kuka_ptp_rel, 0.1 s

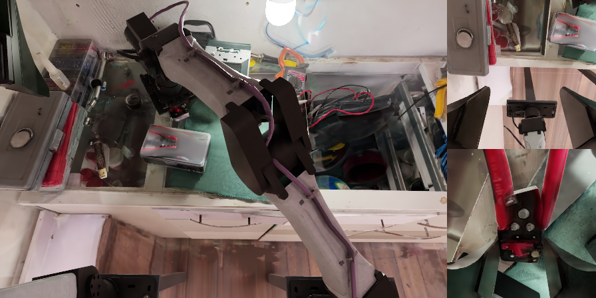R joints 40 151 139 -57 4 10, 433 123 26, 32 18 -93, 49 -87 0, 51. L joints 12 84 109 -88 5 9, 265 276 318, 46 0 -89, 3 -100 1, 87. Camera 59 -13 567, 43 2 -90, 1 -100 -2

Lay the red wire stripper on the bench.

R: PTP_REL {A1 0.00, A2 0.14, A3 0.24, A4 -0.12, A5 -0.05, A6 -0.08}
R: GRIP(37.9)
